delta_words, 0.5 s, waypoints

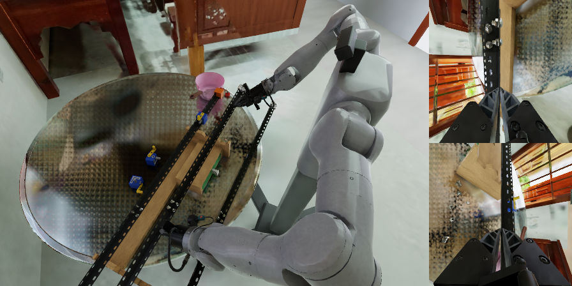R 99 793 858, -85 50 -12, -52 -82 24, 2. L -176 798 261, -74 58 35, 53 81 -24, 2. Camera 940, 0 78 62, 100 0 0

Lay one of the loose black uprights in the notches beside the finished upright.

R left 46 down 8 near 5 tipaway 6 tipleft 11 close 2 L left 47 down 7 near 4 tipaway 5 tipleft 12 close 2
